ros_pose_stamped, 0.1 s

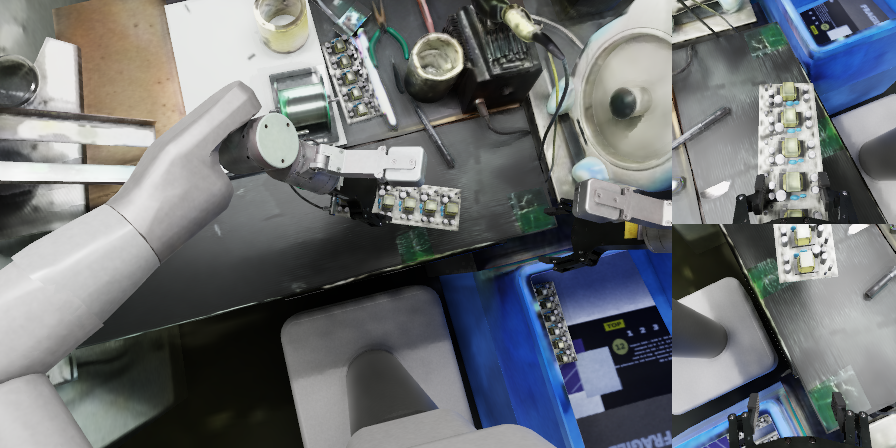R 260 -300 120, 17 47 -87, 90 -44 -6, 70. L 382 -67 110, -24 -61 -75, -93 36 1, 52. Camera 266 38 773, 14 -3 -99, -25 -97 0
right_pose: {position: {x: 0.2600, y: -0.2998, z: 0.1198}, orientation: {x: -0.823, y: -0.506, z: -0.204, w: 0.160}}
right_gripper: {position: 0.0695}
left_pose: {position: {x: 0.3816, y: -0.0668, z: 0.1103}, orientation: {x: 0.531, y: -0.771, z: 0.195, w: 0.292}}
left_gripper: {position: 0.0524}

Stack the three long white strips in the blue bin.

right_pose: {position: {x: 0.2895, y: -0.2726, z: 0.1327}, orientation: {x: -0.810, y: -0.523, z: -0.216, w: 0.154}}
right_gripper: {position: 0.0700}
left_pose: {position: {x: 0.3716, y: -0.0998, z: 0.1049}, orientation: {x: 0.521, y: -0.770, z: 0.204, w: 0.306}}
left_gripper: {position: 0.0112}
